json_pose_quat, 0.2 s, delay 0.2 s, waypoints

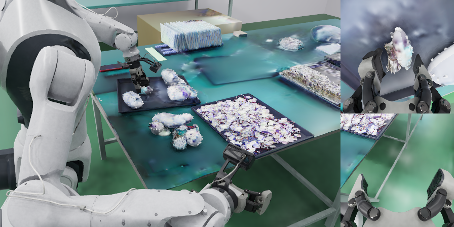R 383 -495 124, 85 39 -34, 42 -91 0, 121. L 378 339 28, 19 -19 -96, -65 -76 2, 55. Camera -28 -928 690, 35 78 -52, 91 -40 0
{"right": {"position": [0.383, -0.495, 0.124], "rotation": [0.122, -0.800, -0.176, -0.560], "gripper": 0.121}, "left": {"position": [0.378, 0.339, 0.028], "rotation": [0.056, 0.931, -0.340, 0.122], "gripper": 0.055}}

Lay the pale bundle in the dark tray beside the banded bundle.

{"right": {"rotation": [0.123, -0.799, -0.174, -0.563]}, "left": {"position": [0.377, 0.327, 0.073], "rotation": [0.055, 0.931, -0.340, 0.121]}}
